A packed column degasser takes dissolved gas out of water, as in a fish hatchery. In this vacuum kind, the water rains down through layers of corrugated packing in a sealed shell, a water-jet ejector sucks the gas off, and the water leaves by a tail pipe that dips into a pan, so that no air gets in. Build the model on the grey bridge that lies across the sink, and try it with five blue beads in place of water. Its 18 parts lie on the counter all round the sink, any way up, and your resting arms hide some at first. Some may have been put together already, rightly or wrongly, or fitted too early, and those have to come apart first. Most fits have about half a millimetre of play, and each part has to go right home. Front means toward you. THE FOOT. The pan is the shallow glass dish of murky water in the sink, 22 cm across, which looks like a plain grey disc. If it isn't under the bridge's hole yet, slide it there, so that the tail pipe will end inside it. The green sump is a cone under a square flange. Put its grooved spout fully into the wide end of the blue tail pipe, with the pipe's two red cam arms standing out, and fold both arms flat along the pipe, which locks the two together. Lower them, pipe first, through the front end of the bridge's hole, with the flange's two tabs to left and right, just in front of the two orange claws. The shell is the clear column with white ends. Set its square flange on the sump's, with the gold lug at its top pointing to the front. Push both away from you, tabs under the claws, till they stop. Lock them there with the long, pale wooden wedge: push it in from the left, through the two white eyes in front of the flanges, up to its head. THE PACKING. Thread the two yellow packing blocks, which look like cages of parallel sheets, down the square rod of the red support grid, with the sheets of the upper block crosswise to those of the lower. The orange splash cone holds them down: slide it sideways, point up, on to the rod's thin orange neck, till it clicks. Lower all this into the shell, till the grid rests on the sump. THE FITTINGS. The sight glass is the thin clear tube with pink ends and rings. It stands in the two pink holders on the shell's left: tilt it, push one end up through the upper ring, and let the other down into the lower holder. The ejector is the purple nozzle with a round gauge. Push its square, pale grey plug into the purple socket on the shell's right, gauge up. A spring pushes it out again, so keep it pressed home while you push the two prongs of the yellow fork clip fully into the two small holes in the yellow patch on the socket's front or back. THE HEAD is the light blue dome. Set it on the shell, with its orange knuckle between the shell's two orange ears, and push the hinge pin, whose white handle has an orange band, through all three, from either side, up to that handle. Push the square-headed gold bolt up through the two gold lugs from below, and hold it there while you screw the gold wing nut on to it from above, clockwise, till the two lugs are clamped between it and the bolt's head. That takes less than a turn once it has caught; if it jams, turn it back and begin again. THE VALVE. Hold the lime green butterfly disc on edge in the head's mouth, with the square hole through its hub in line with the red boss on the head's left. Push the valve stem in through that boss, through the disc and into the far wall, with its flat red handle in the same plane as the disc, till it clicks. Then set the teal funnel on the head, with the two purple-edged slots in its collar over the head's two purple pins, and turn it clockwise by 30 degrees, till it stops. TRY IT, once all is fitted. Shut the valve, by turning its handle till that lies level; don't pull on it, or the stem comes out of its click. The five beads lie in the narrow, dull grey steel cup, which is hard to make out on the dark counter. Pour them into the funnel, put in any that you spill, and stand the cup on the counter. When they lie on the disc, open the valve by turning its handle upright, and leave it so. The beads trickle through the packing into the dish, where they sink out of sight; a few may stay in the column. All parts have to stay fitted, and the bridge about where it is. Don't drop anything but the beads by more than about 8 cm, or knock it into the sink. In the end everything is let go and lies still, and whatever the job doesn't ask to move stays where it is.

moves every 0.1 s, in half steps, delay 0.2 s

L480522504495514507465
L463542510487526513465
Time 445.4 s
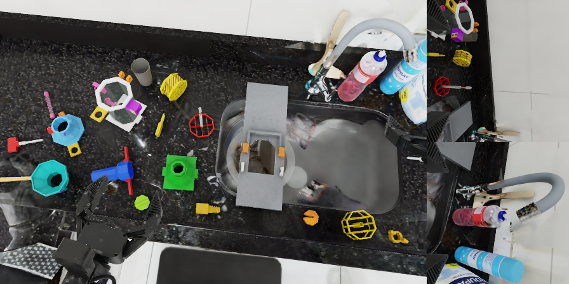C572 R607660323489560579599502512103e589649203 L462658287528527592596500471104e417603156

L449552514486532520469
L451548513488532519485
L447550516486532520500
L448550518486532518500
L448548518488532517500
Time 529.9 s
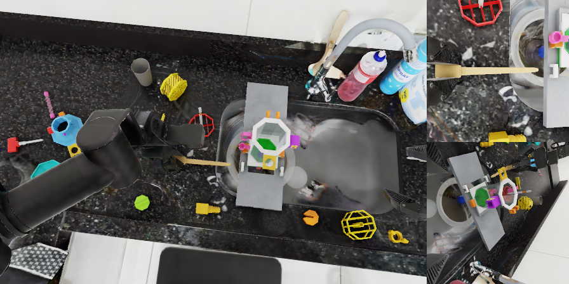C572 R594667293434557549560499580102e639570205 L478711308526597497489499401019e406629251

L522504498
L518504498
L520502498
L518502500
L514502500
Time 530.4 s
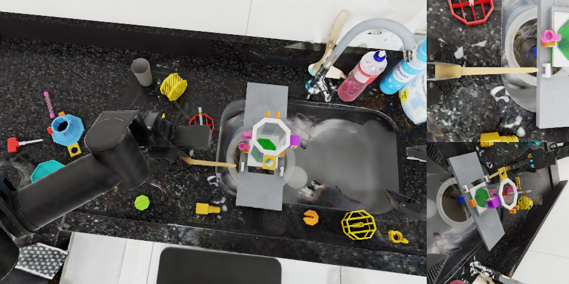C572 R594667293434557549560499580102e639570205 L482712308526597497489499401019e408630252

L506502499
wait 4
L502502500
L506502499
L510500499
L514500500
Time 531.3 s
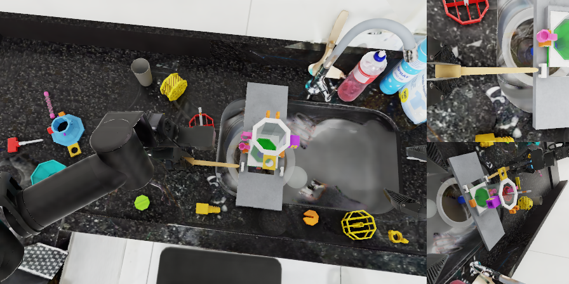C572 R594667293434557549560499580102e639570205 L484713308526597497489499401019e410631253

L514498500
L514500499
L514498499
L516498498
L514498500
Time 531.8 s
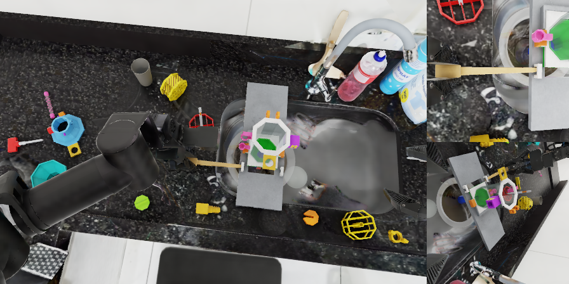C572 R594667293434557549560499580102e639570205 L486713308526597497489500401019e412632253

L516498498
L516498498
L516498498
L516498498
L516498500
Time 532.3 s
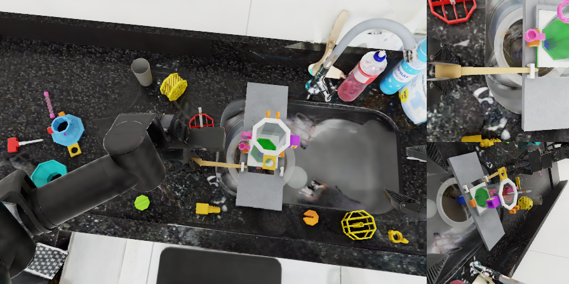C572 R594667293434557549560499580102e639570205 L489713307526597497489500401019e414633254

L516500500
L516498498
L516498498
L514498499
L516500498
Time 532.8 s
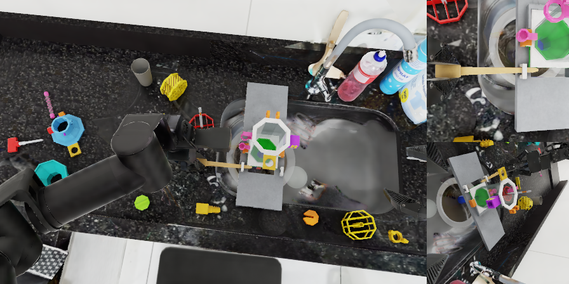C572 R594667293434557549560499580102e639570205 L493713307526597497489500401019e416634255

L516500498
L514498499
L514498500
L516500500
L516500498
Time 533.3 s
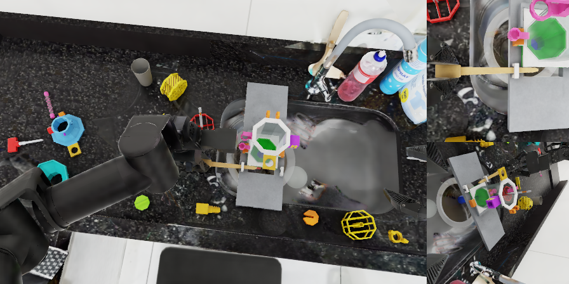C572 R594667293434557549560499580102e639570205 L496713307526597497489500401019e418635256

L514498499
L514498499
L514500499
L514500499
L514500500
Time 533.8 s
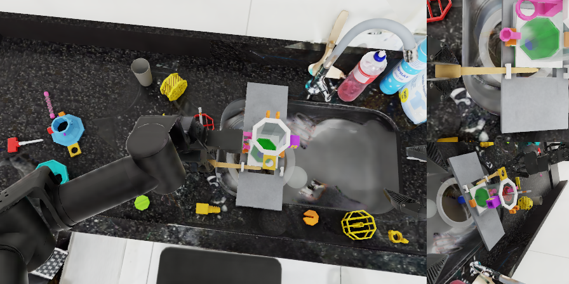C572 R594667293434557549560499580102e639570205 L499713306526597497489500401019e421636257

L514498500
L514498499
L516500498
L514500499
L514500499
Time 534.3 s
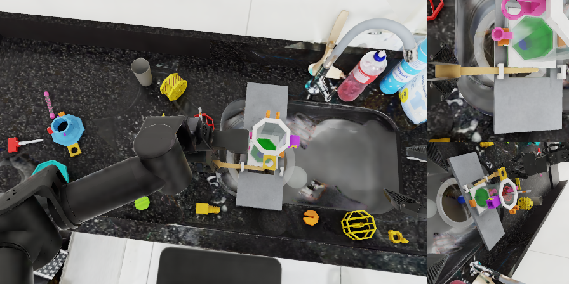C572 R594667293434557549560499580102e639570205 L502713306526597497489500401019e423636258

L514500500
L514498499
L514498499
L514500499
L514500499
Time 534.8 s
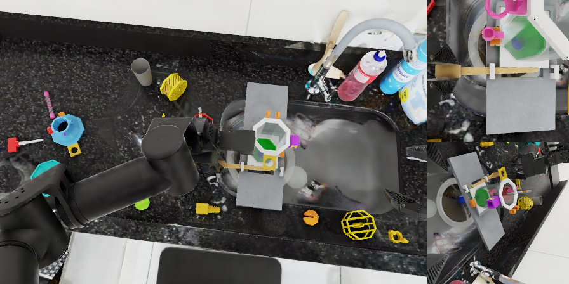C572 R594667293434557549560499580102e639570205 L506713306526597497489500401019e426637258

L514500500
L514498500
L514498499
L512498499
L512500499
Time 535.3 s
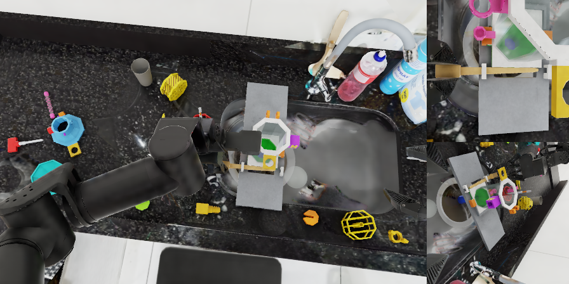C572 R594667293434557549560499580102e639570205 L509713305526597497489500401019e429638259

L512500501
L512498501500502502490
L512498501
L516500498
L516500498
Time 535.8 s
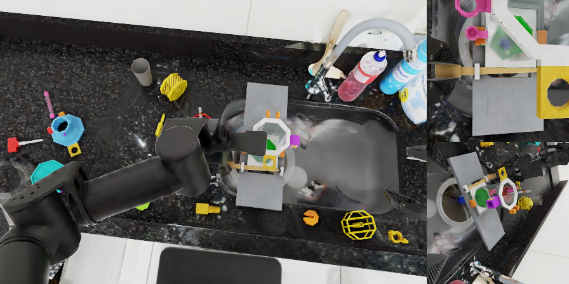C572 R594667293434557549560499580102e639570205 L511713305525597496488499401019e431638260

L514498499
L514498500
L514500500
L514500499
L510500499
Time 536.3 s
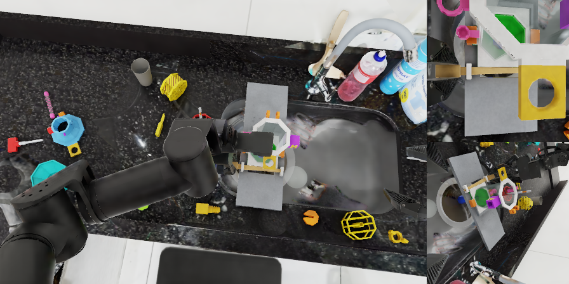C572 R594667293434557549560499580102e639570205 L514713305525597496488499401019e434638261

L510498499
L510498499
L508500501
L506500501
L500500500
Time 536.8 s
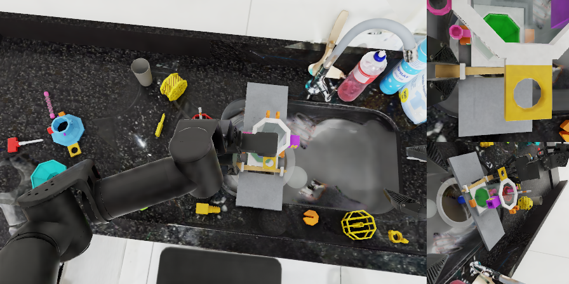C572 R594667293434557549560499580102e639570205 L517713305525597496488499401019e436639261

hold
hold
hold
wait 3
L500500500500498500514
L500500500500498500510
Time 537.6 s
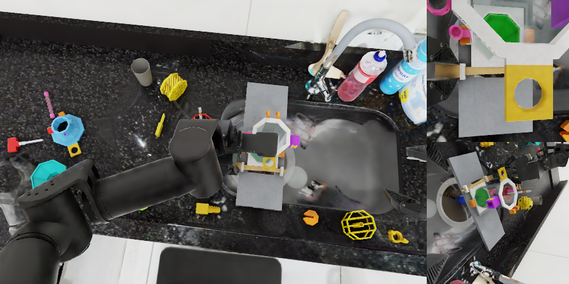C572 R594667293434557549560499580102e639570205 L517713305525597497488500401019e436639261

L500500500498500500507
hold
hold
hold
hold
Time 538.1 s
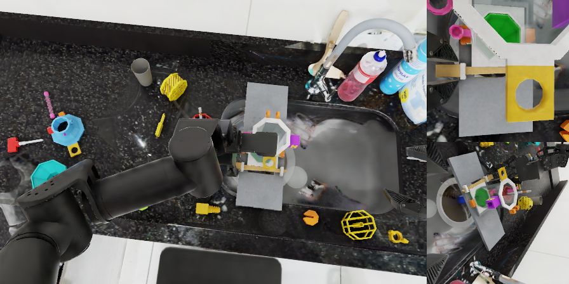C572 R594667293434557549560499580102e639570205 L517713304525597496488499401027e435638261

L494482501
L490462501
L487450505
L485452508
L488472505
L492492505
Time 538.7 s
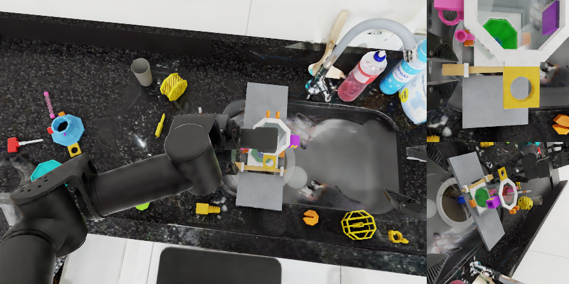C572 R594667293434557549560499580102e639570205 L515706304525597495488498401027e434637263

L494502501
L496502498
L496502498
L496502498
hold
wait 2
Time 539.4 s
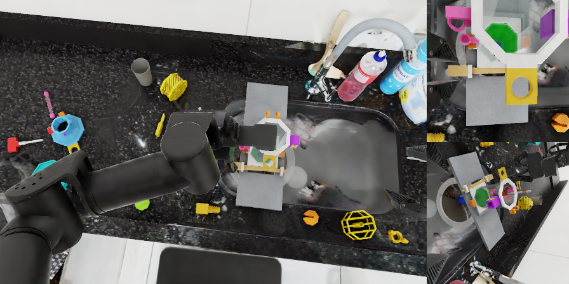C572 R594667293434557549560499580102e639570205 L514703305525597496488499401027e432635264

hold
R501514488494510499500 L473488511502502504540
R501530476489520495500 L448476520503506506540
R500538464487520493500 L437472529505508506540
R500538462487518495500 L437470529505508506540
R502538462487520495500 L435470527505508508537
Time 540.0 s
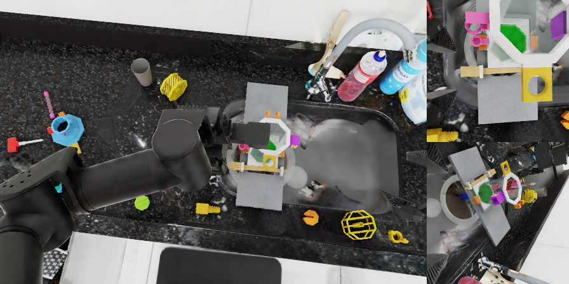C572 R595671291440560553567500574102e639567205 L508701307522597496485499401060e428633265

R500536464487520495500 L439470529505506506526
R500536464487520493500 L439472531505508506513
R500538464487520493500 L435472533505508508500
R500536464487520495500 L437472535505508508500
R500536464487520495500 L444478542505512510500
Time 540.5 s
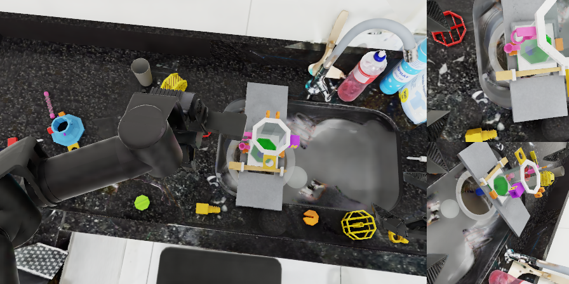C572 R596679284454568557580503560102e638564206 L493694313516599497477501403103e417625266

R500536464487520493500 L445484552507514511500
R498534464489520495500 L447488554507512511500
R498536464489520495500 L458498561507514513500
R500542460485522496500 L467508568508518515500
R496534466488520497500 L478510561507516513500
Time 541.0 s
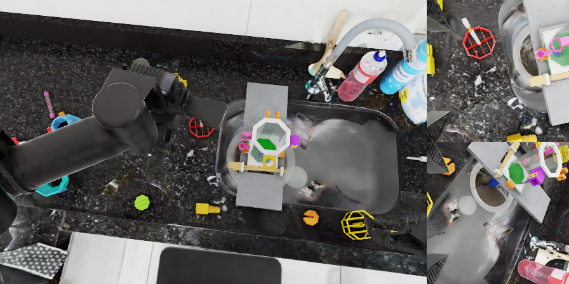C572 R597688276469576558590503544102e638565205 L479690323507600501466503406103e412618268

R497534468489520495500 L490514561507516513500
R498538464487522493500 L499522568508520515500
R494534464490518497500 L505522564505518513500
R494532466490518497500 L507522564507516513500
R500536466487522495500 L509524563507518513500
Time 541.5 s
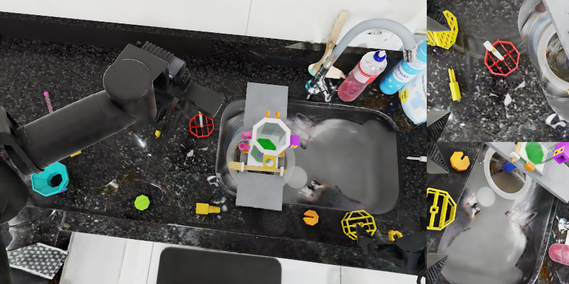C572 R597697268484582554597501526102e639570204 L474695339495600507451503413103e418616275

R497532470489518495500 L510524557505518512500
R494520483494510499500 L508512537505510508500
R495508492 L507510531505508506500
L509512531503510506500
L507512529503508506500
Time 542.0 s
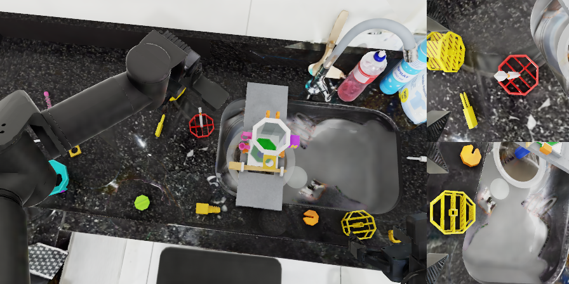C572 R597704262494587550599500512102e639576202 L475700351486598513440502420103e428614281

L509508525504506504500
L506508519502506504500
L506506515500506504500
L508504515
L508504515502504502500
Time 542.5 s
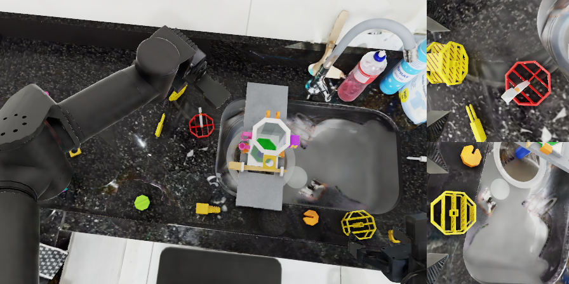C572 R597704262494587549599500512102e639576202 L475703357483597516435501424103e435614283

L506506515502504504500
L505504512
L507500505
L506500503
L506500501
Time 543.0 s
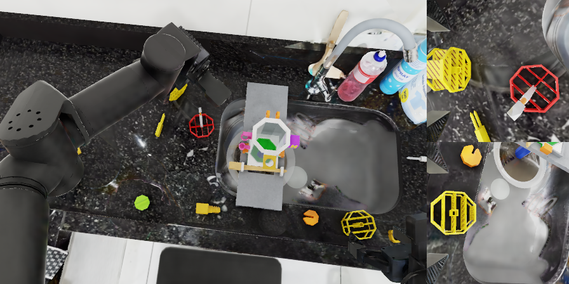C572 R597704262494587549599500512102e639576202 L475705360480597517434500425103e439613284

L506500499
L506500499
L506500499
hold
hold
hold
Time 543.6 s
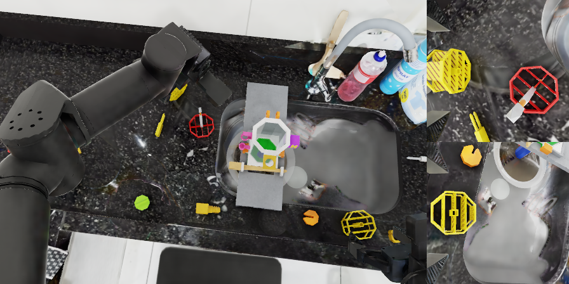C572 R597704262494587549599500512102e639576202 L476705361481597517434500425103e439613284

hold
R497514508500500500481 L496516502500502500481
R496526517498500500481 L494530503502504500481
R494518517498500500484 L494526499500502502484
R496512521502500500493 L496526496498500502493
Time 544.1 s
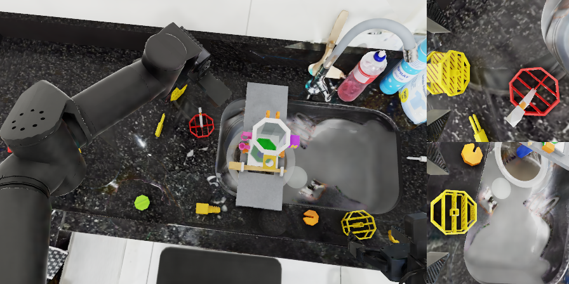C572 R597706262494587548599500512095e639578202 L476706361481596518433501426096e440613284

R498516518 L498524502
R498516514 L496524500
R497508512 L498516498
R497506512 L498514496
R497508512 L498514498
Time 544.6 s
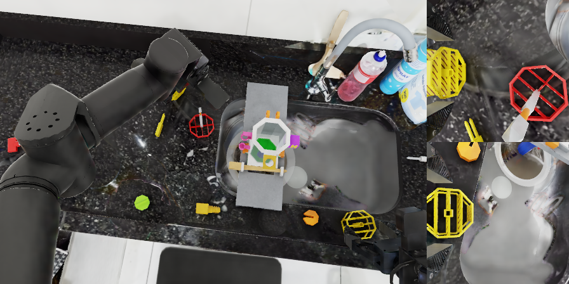C572 R597710265494588548599500512083e639584200 L475711362480596518432500426084e444615284

R497510512 L496518498
R497510512 L498518500
R497510512 L498516498
R499504510 L500510496
R499500506 L500506496
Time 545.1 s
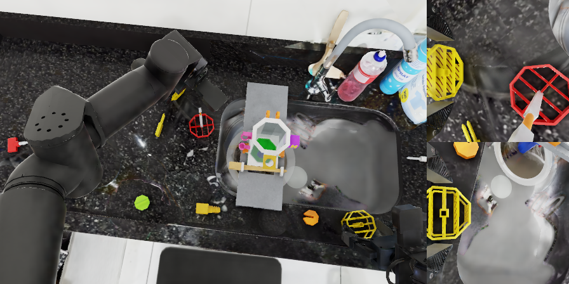C572 R597713266494588548599500512083e639588200 L474714363480596519432500426084e446616284

R499498506 L502504496
R499498506 L502502496
R499498506 L502502496
R498498504 L500502496
hold
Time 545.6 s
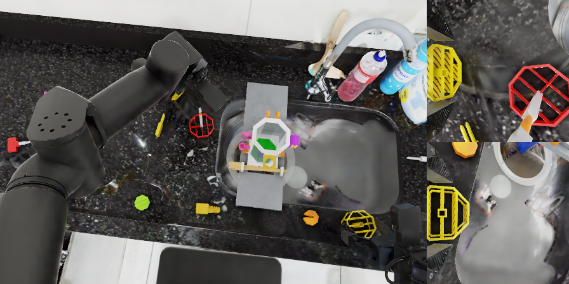C572 R596714267494587548599500512083e638589200 L474715363480596519432500427084e447616284

hold
hold
hold
hold
R500500500500500500472 L500500500500500498471
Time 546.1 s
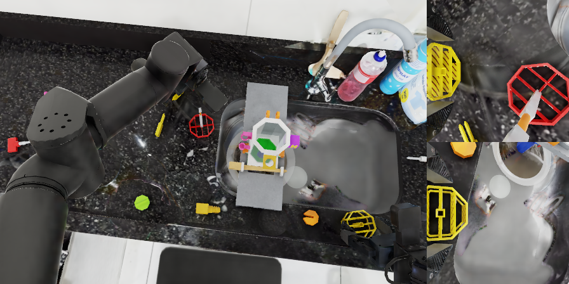C572 R596714267494587548599500512083e638589200 L474715362480596518432500426084e447616284

R500500500500500500472 L500500500500500498471
R500500500500500500477 L500500502500500500477
R500500500498500500485 L502500502500500500485
R500500500498500500485 L502500502500500500485
R500500500500500500485 L502500500500502500485
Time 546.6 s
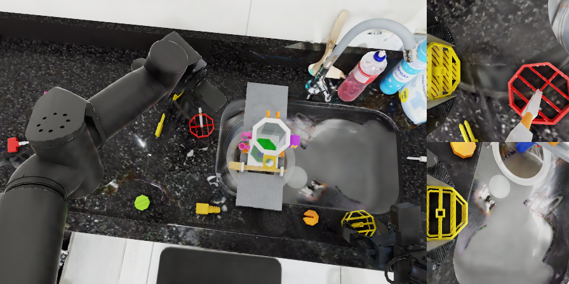C572 R596713268494587548599500512071e638589200 L474715362481596518433500426071e447616284

hold
hold
hold
hold
R498472498 L500470500502498498490
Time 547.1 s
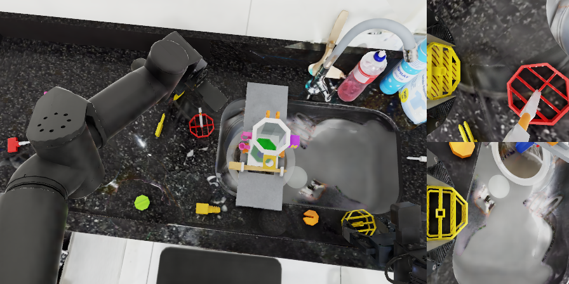C572 R596713268494587549599500512071e638588200 L474715362481597518432500427071e446616284

R494442501500496500490 L500440500502496498490
R471434515502480500490 L508432497509486487490
R450442525502466500490 L518438496514476476490
R439448533502460500490 L518452484511474473490
R440450537502460500490 L518458480511472473490
R440450537504460500490 L520458482513472472490
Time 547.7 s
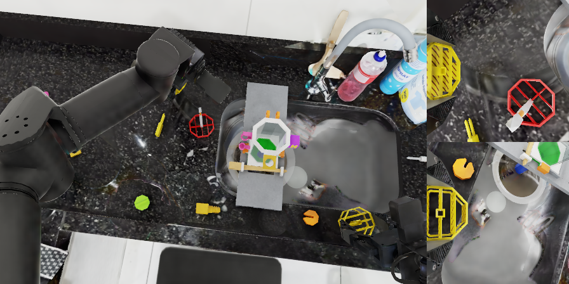C572 R589702269486588545596501528071e639580202 L477702361489597523442512420071e433615282

R440448539506462499490 L522460482511474473490
R438448537504462502490 L520460482511474475490
R436448539504460502490 L520458482513474474490
R438448541504460500490 L520460480513474474490
R436448539504462502490 L518462482511474475490
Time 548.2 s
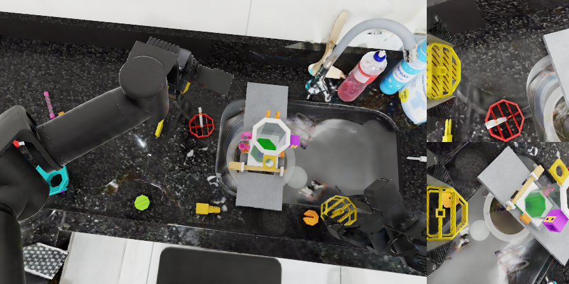C572 R574692274471588537580501560071e639582204 L482691358504594533468533411071e423619275

R436446541506464501490 L518466484511474475490
R438448541506464501490 L518468484511474475490e496538462
R457462533506478501490 L510484485506484483490
R457464529504478502490 L514488484506486481490
R450462523502468502490 L513480487510478477490
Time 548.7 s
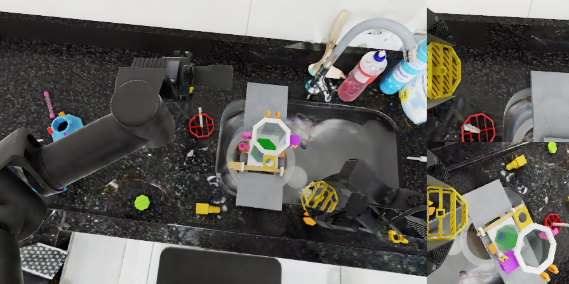C572 R559682281460588526556501583071e637597208 L486682355514588546497547412071e420626268

R456464525504476504490 L513486487506484483490
R460466524504476500490 L514490484506484483490
R450464523502468500490 L511482491510478479490
R456468523504476502490 L513488489506486483490
R462468524504476500490 L513492487506484483490
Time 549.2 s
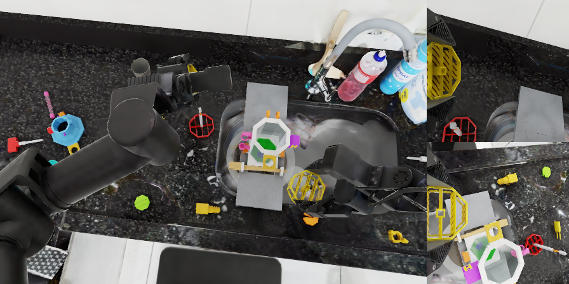C572 R549675284454588516535501594071e633605217 L488678353519581556519553417071e421632261

R452462523502468500490 L509486489510478479490
R460468524502478500490 L513492487506486481490
R460468524502476500490 L508496485506484481490
R452464523502468500490 L507490489510476479490
R462470522504476502490 L508498485504484483490
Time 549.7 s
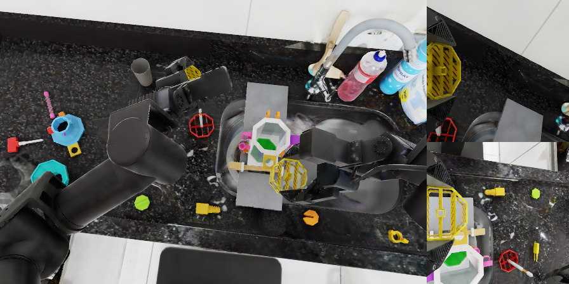C572 R538667288452587505513501599071e628607231 L490674351522573565539555426071e425640252

R462470524504476500490 L508500485504484481490e542536445
R456466523502470500490 L503492492510478479490e551538432
R460468522502476502490 L510502485504484481490
R485486514502492500490 L508504483506484481490
R499496506 L503494490512476477490
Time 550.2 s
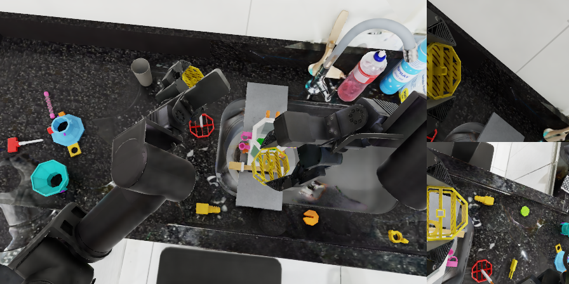C572 R528660292451587494489501599071e623606243 L491672350521564574559552438071e435649239

L506504481509474471490
R500498504 L506508481509472471490
R500498504 L502508482509472471490
R500496504 L504510479509474471490e537502436
R500498502 L498510482509472473490e524498443
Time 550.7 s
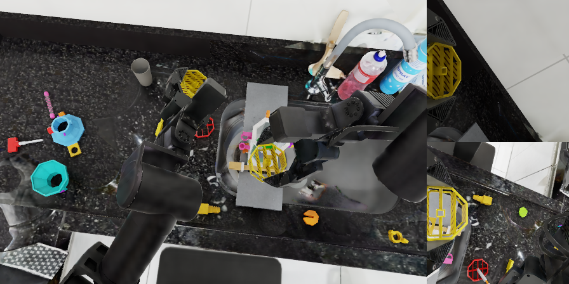C572 R527659293451587493487501599071e621605245 L492670348516551585579544458071e448654223

Re498508498 L495508487511472475490
L500508486511474473490
R498500496 L498514482509474473490e499496470
L496510484509472475490
L499510486510474477490
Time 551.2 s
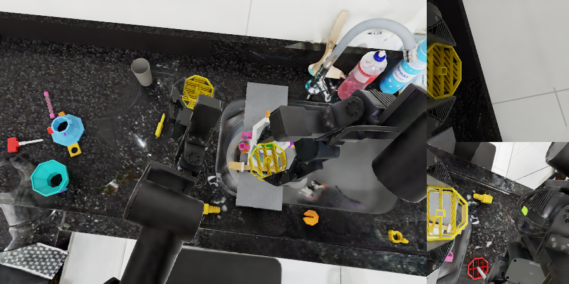C572 R527659294451587494487500599071e621606245 L492670345505537593595525484071e455653210

L504510485511476475490e497498490
L503510488511476475490e494500499
L503518492506484485490
L504520496501494494490
L502516498502496496490e476504517
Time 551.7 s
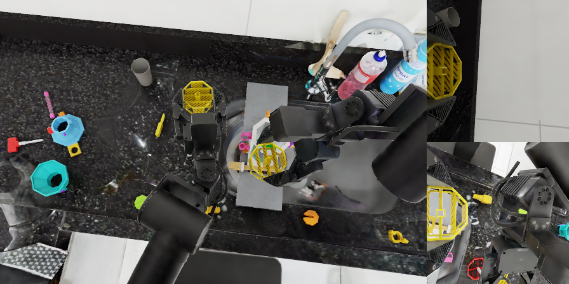C572 R527659294451587493487500599071e621606245 L491671342490528596600504509071e454653207

L502516498502496496490e466504524
L502514502502498498490
L502512502504498498490
L500508502e474502523
L502504500e474502523
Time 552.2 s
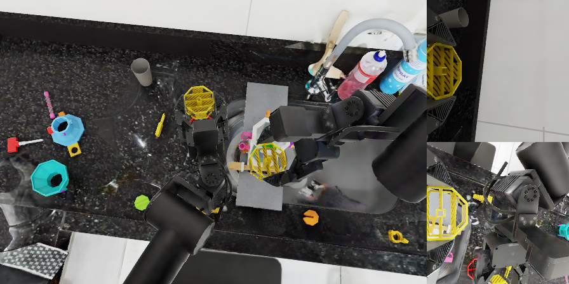C572 R527659294451587493487500599071e621606245 L492675342487527595599500513071e451653209

L501494506
L502496504
hold
hold
hold
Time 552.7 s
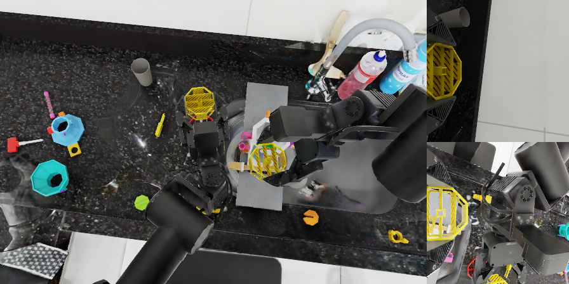C572 R527659294451587493487500599071e621606245 L492676342487526596599500513071e448653212

hold
L498502498498500498490
L498504496
L496504496e472500519
L496506498e463500528
L498500504
L500500504
L500506500e480498522
